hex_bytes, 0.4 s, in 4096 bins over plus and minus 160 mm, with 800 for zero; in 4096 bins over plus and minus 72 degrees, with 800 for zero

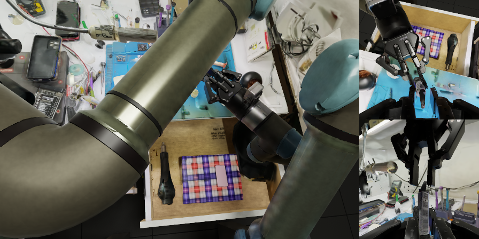R 112 611 359, -68 6 73, 73 11 67, 17. L 98 555 380, 12 93 -36, -95 -1 -33, 26. Camera 776, 6 94 32, 100 -6 0

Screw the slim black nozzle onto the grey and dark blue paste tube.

800800800800800800FFF7FF8088368058027FDB49
